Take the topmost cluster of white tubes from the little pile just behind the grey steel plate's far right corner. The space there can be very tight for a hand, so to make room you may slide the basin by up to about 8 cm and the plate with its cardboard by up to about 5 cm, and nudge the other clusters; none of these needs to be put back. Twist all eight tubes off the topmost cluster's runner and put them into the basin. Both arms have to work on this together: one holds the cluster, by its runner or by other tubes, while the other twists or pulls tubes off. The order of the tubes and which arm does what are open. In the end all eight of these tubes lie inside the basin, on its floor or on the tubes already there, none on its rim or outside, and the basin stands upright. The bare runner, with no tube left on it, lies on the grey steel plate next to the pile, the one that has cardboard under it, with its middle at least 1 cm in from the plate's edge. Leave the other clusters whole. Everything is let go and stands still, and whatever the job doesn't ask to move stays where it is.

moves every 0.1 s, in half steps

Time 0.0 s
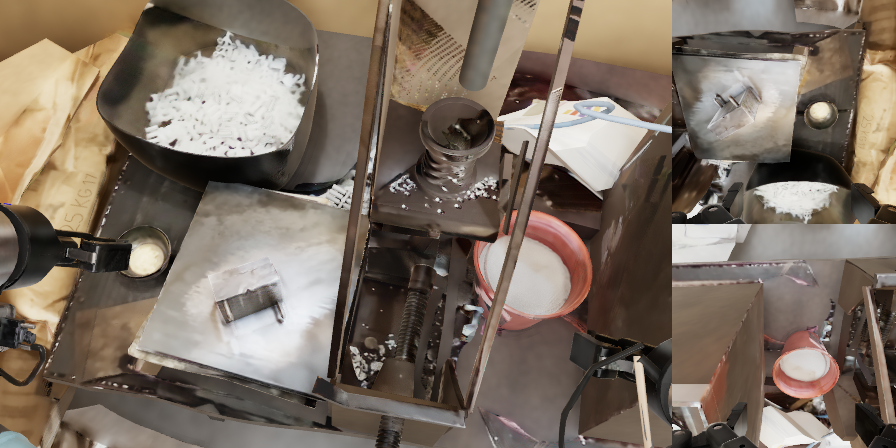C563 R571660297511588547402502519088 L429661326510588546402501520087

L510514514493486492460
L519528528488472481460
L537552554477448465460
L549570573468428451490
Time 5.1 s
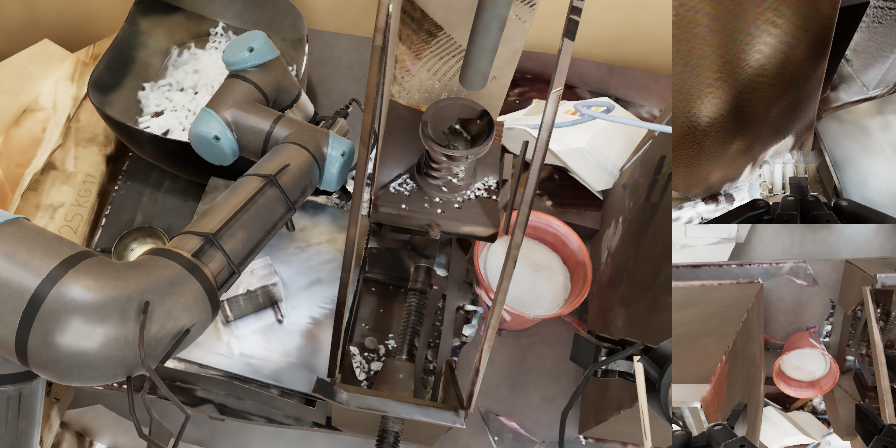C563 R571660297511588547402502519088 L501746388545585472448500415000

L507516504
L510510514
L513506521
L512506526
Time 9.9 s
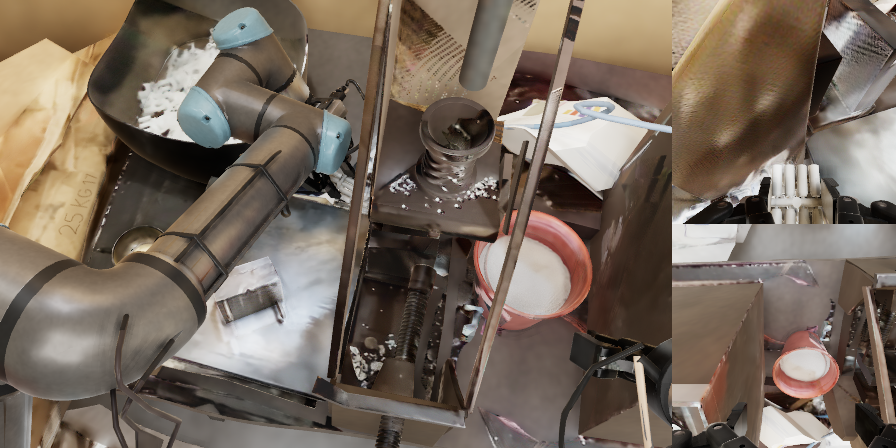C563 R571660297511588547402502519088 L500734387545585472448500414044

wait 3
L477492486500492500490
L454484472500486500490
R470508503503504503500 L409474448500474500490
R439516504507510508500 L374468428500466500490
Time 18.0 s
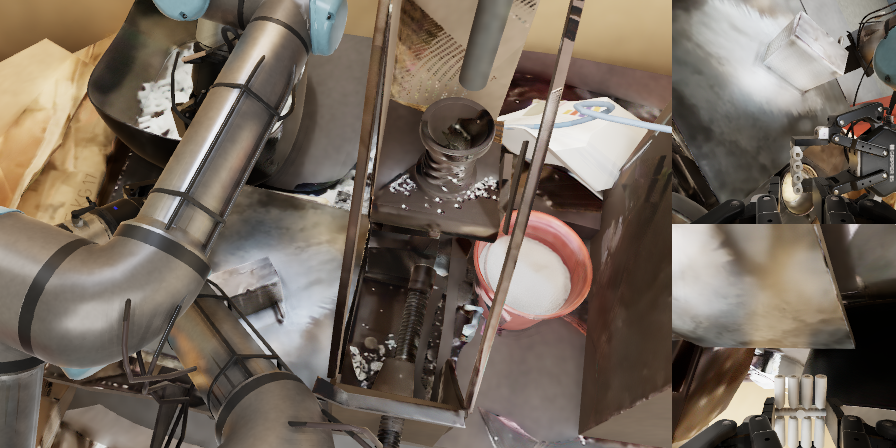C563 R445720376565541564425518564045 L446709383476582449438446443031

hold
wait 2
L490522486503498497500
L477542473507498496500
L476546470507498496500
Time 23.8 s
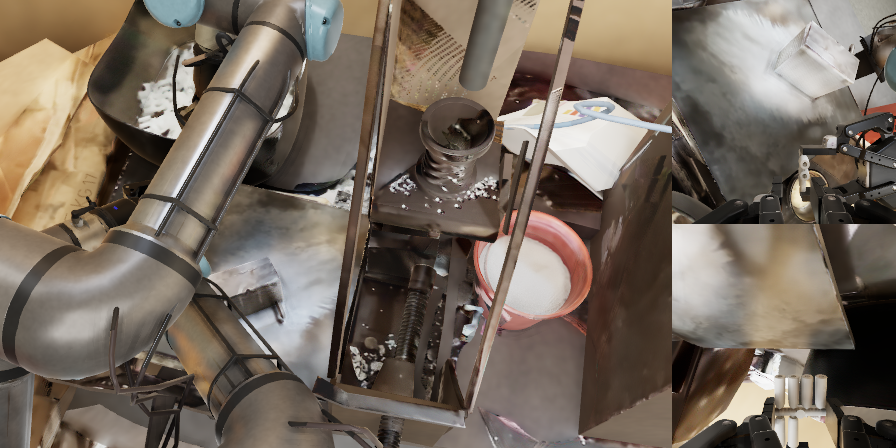C563 R445720376565541564426518564045 L449709381481585451438451439026

L489542443497504505500
L490542461
L494532475500502500474
L497520484500500500474
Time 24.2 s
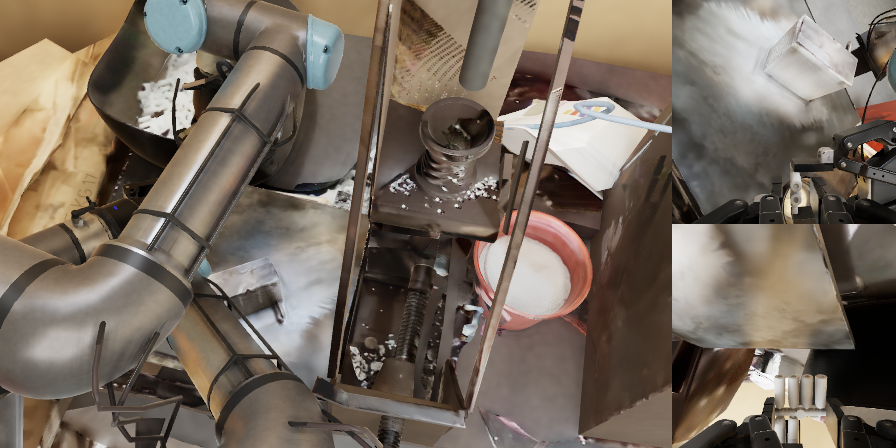C563 R445720376565541564426518564045 L448714376479584451438449440026

L500512492500500500474
L501504496
L502498501501494504485
L503492503503486510492
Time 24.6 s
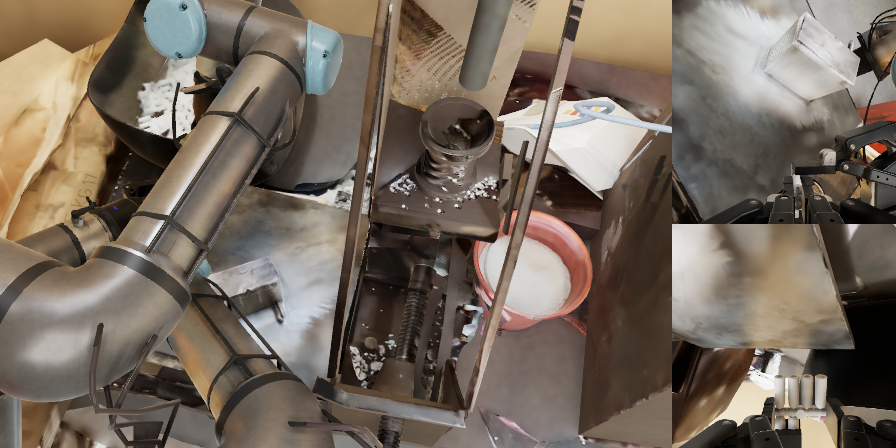C563 R445720376565541564425518564045 L448715375479584451438449440009

L508478512506478513492
L511464522507472517492
L511470551512472507492
L512482580518472497492
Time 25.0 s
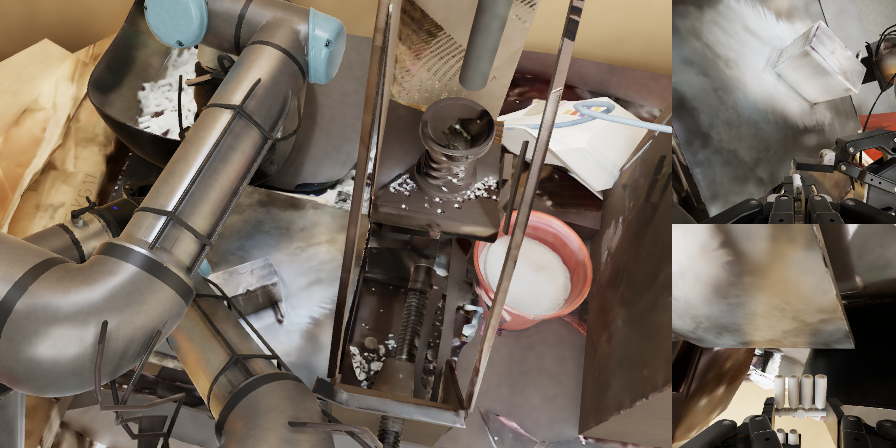C563 R445720376565541564425518564045 L449711378479585452447449432009

L510500622527470467492
L508514658538466438492
L511542681547466415492
L512566691553466398492
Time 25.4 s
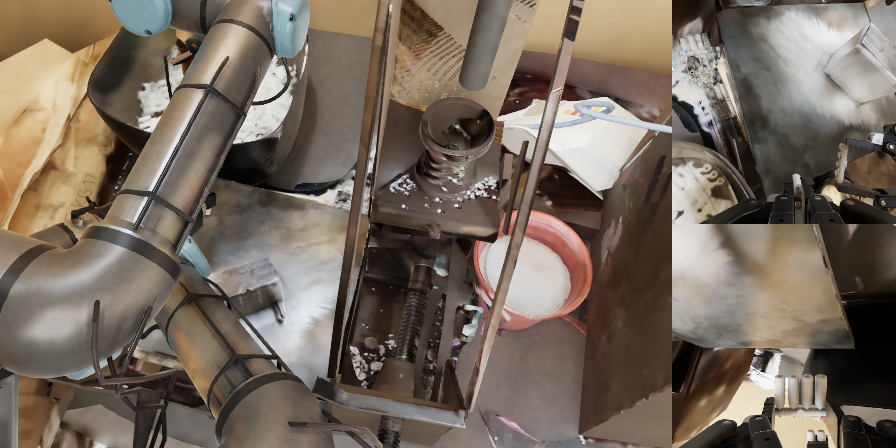C563 R445720376565541564425518564045 L450713395504593463449470419009

L512602684551468407492
L511632674545470420492
L507656648536474439492
L507674625528476454492
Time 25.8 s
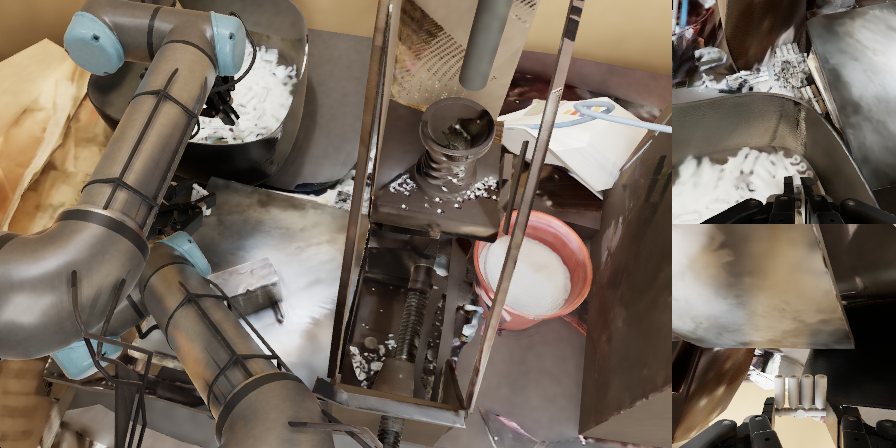C563 R445720376565541564425518564045 L452728416540590484455504411009

L503662593518482469492
L502644568511486480492
L500602542505490488492
L501566523502494493492
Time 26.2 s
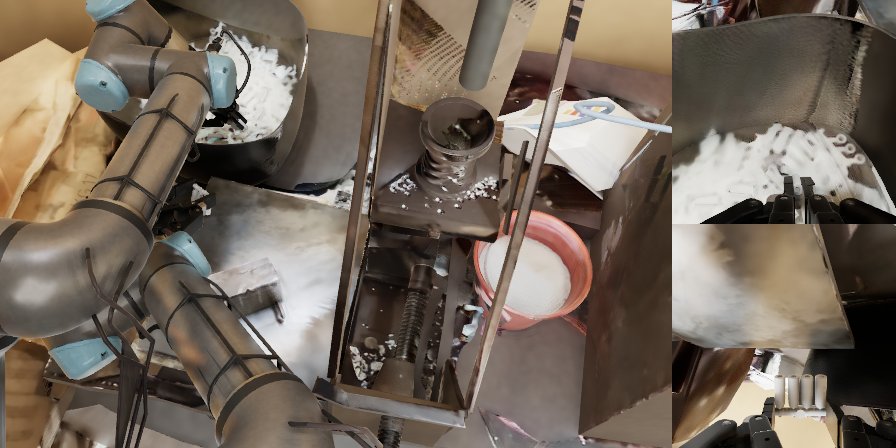C563 R445720376565541564425518564045 L453744426550586492462514408009

L499538511
L499522504
L499512502
L500508500
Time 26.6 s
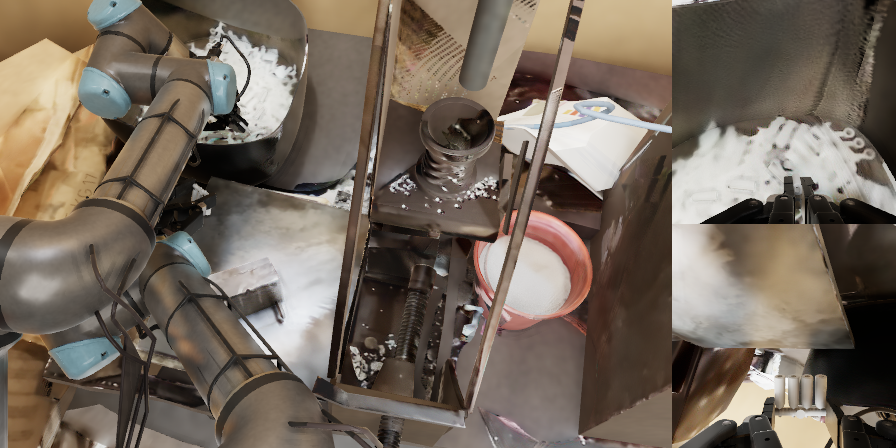C563 R445720376565541564425518564045 L453747427551586493463514408009

L500506500
hold
hold
hold
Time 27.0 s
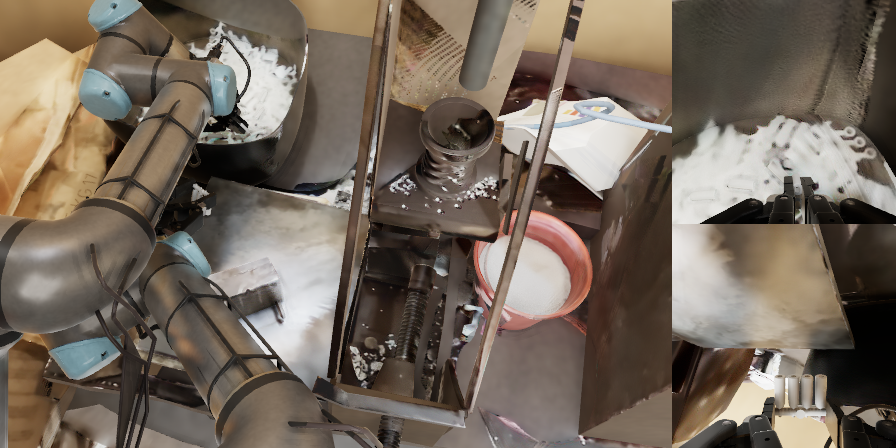C563 R445720376565541564425518564045 L453748427551586493463514408009

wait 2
R500500500516510518490
R500500500529522535490
R500500500558540566490 L500496500500500500518
R500498500581558588490 L500494500500500500518
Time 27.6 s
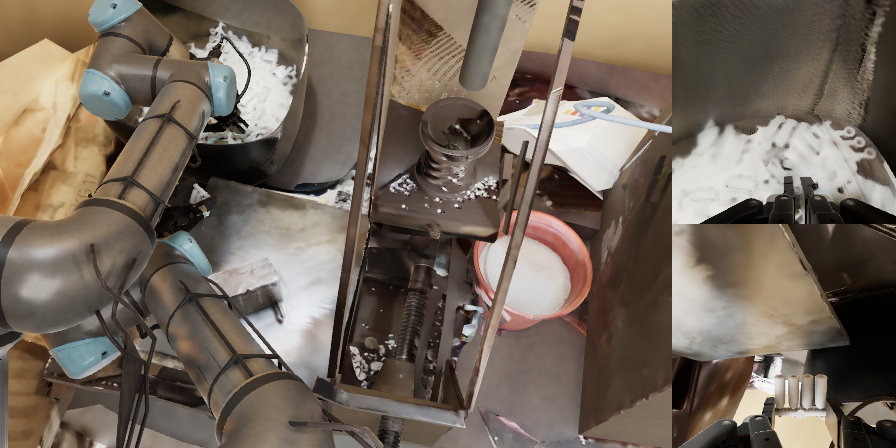C563 R445721376565542563430501571045 L453748426551586493463514408009

R500494500602570607490 L494462500500500500518
R500494500613578618490 L488430502500500500518
R500494500623582624490 L488388474500510513512
R500494500633586627490 L490354447497518524500
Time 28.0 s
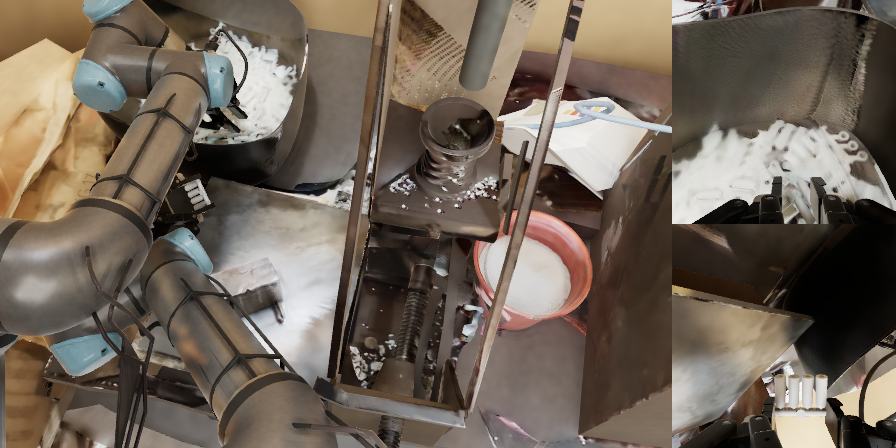C563 R445720376564544563464445575045 L452742425550586491462513408026

R500494500641588628490 L488338405491534547500
R500494500648590631490 L491328373486548565500
R500494500651592634490 L485334346481556577500
R500498500655594639490 L479342327481560583500
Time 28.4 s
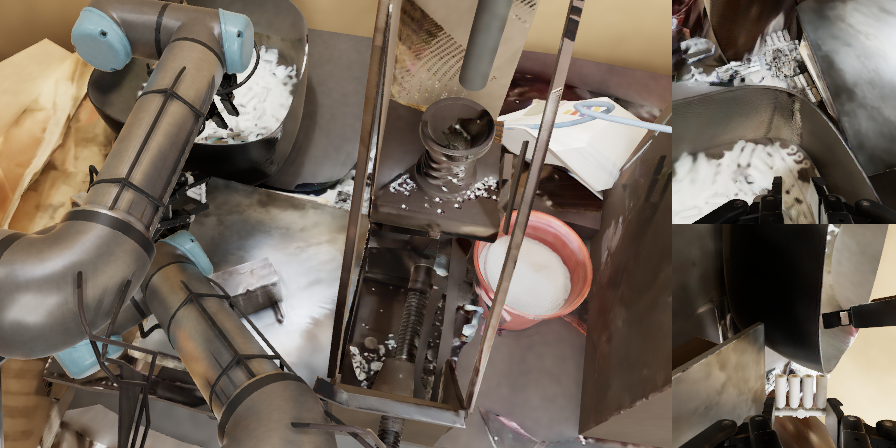C563 R446720376565542564516411542045 L450723412526594480446497416026

R499500498657598647490 L475370315481554577500
R499500498660600654490 L471396308485550569500
R499502498659600659490 L474430332487538554500
R499502498660600661490 L477456356491530540500
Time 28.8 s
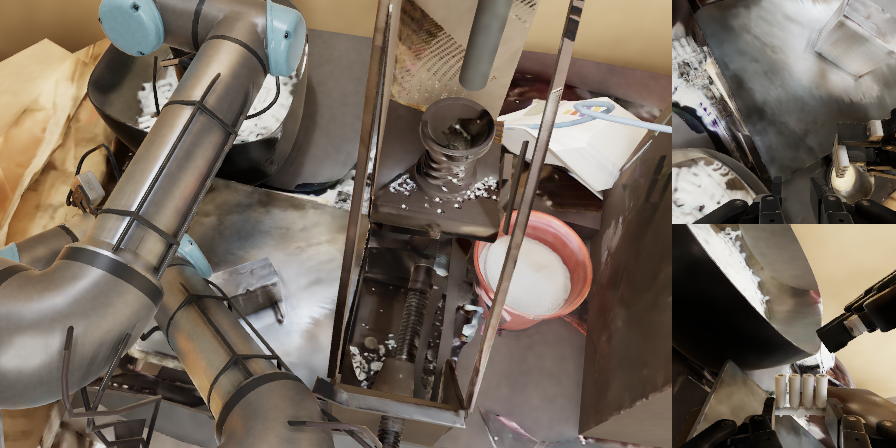C563 R446720376565540564560421489045 L447710390493596471434474429026

R499502498645590646490 L485476402495520526500
R499502498630580632490 L492488440496512516500
R499502498603564605490 L496494468498506509500
R500500500578548579490 L499496484
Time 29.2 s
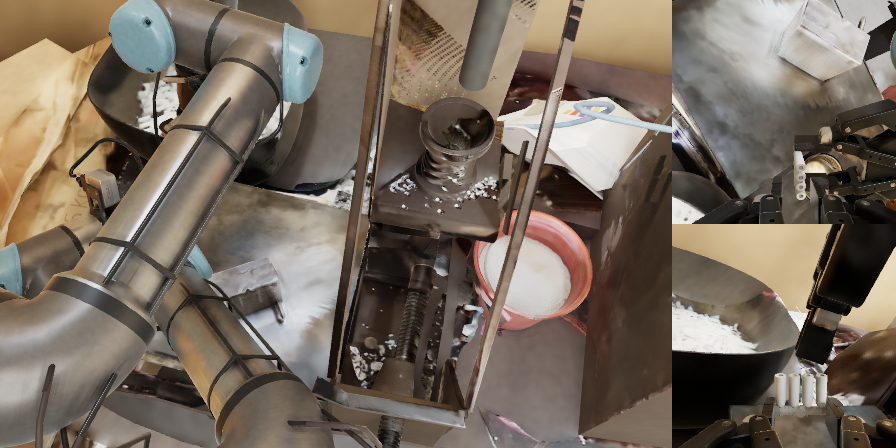C563 R445720376565541564576468443045 L446708381483594470433467434026

R500498500552532553490 L500498492
R500496500530518529490 L501498496
R500496500515508514490
R500496500506504506490
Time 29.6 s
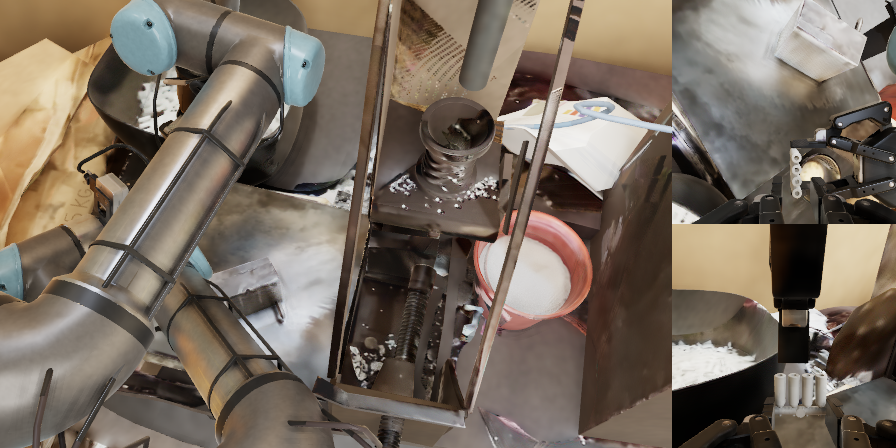C563 R445720376565541564573491432045 L446708380482594470433466434026

hold
hold
hold
hold
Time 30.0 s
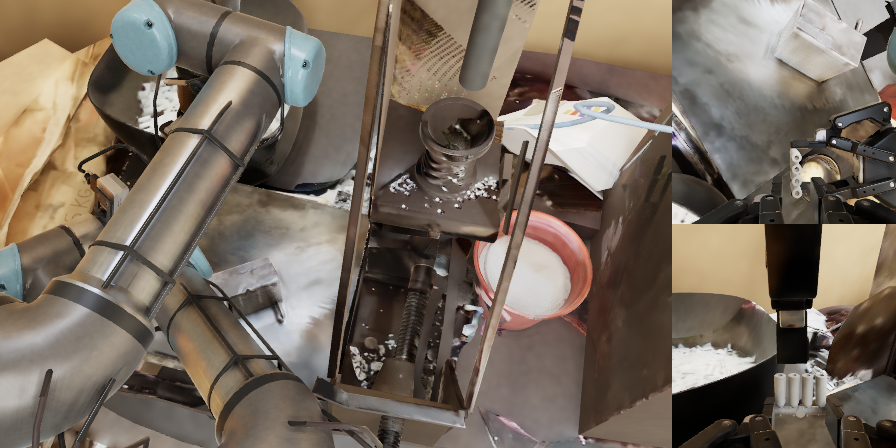C563 R445720376565541564572493431045 L446708380482594470433466434026

hold
hold
hold
hold
hold
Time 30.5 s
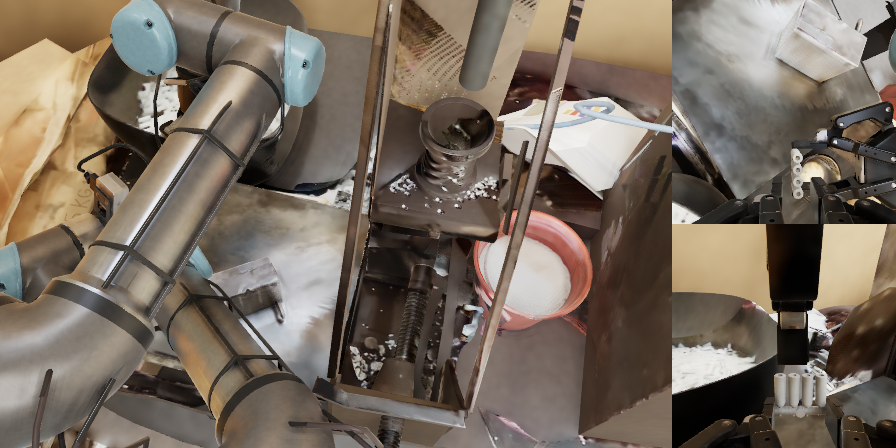C563 R445720376565541564572492432045 L446708380482594470433466434026

hold
L493522496505498494500
L483544491510494491500
L481550487510494491500
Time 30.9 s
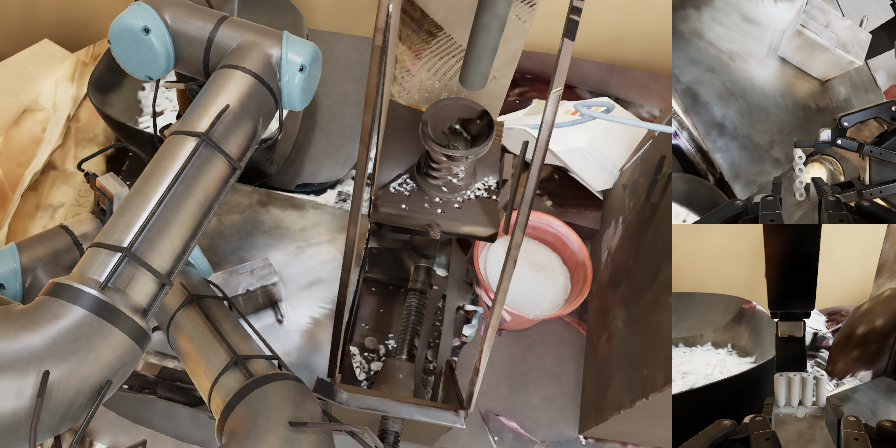C563 R445720376565541564573492432045 L445710380484595472433468433026

L483544486508496491500
L490532488505498494474
L493520492503498497474
L496510495502500499474
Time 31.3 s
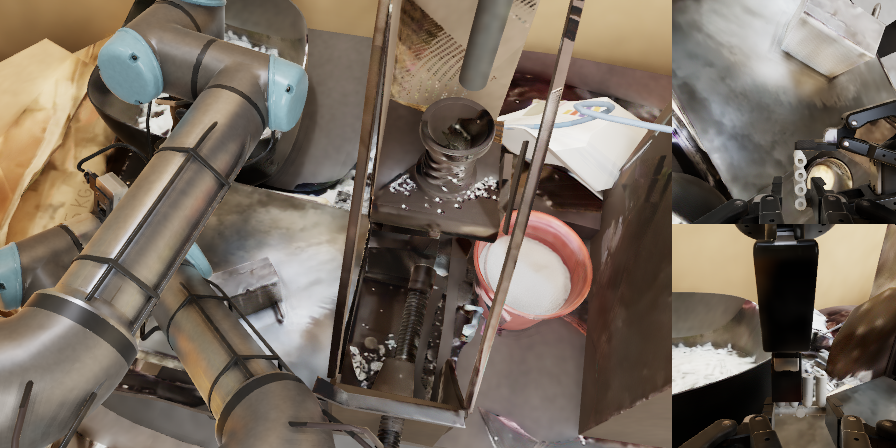C563 R445720376565541564573492432045 L444714379487596474433472431021

L499504496
L499496498501492502485
L501490502501484504492
L504474507504474507492
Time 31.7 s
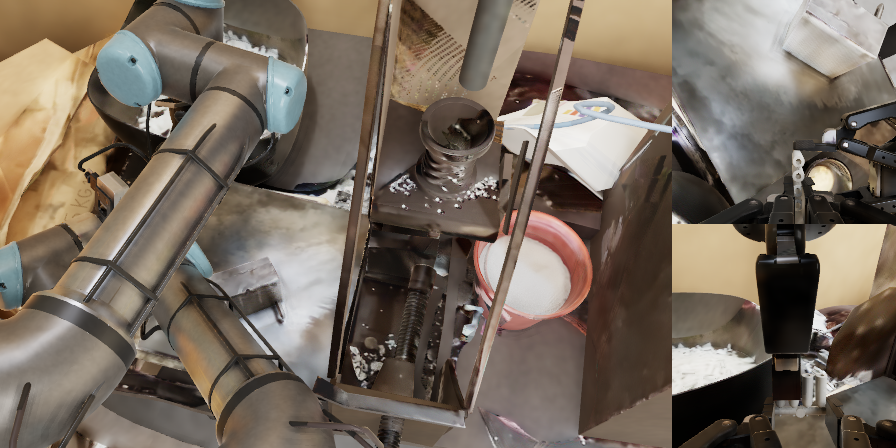C563 R446720376565541564572492431045 L444714379487596474435472429009

L505458511505468509492
L511468543508462500492
L515482571510458491492
L521506617515456466492
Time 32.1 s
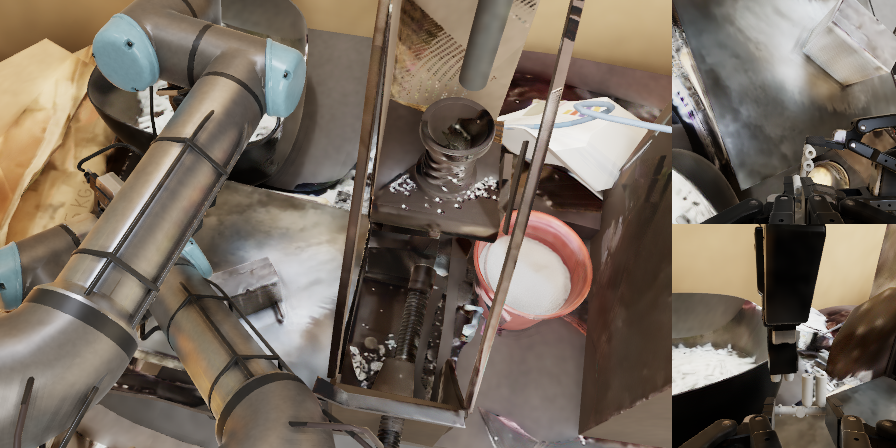C563 R445720376565541564572493431045 L445710383490596475446474420009

L528526654521454446492
L533560678527454429492
L535586692532454419492
L535616690528458429492
